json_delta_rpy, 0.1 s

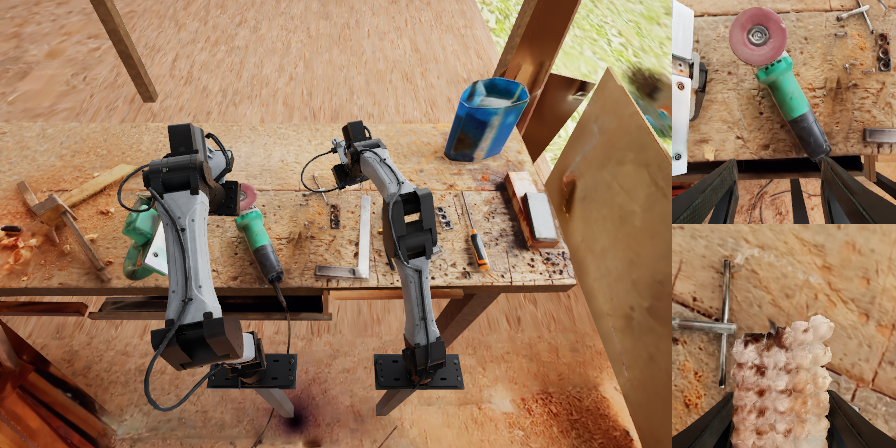R 532 -28 89, 41 21 -89, 43 -90 -2, 52. L 278 242 300, 45 1 -89, -1 -100 -1, 51. Camera -184 4 918, 56 0 -83, 0 -100 1

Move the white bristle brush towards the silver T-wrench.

{"right": {"position": {"x": 5.1, "y": 0.7, "z": -12.7}, "rotation": {"roll": 0.0, "pitch": -0.2, "yaw": -3.7}, "grip": 0.11}}
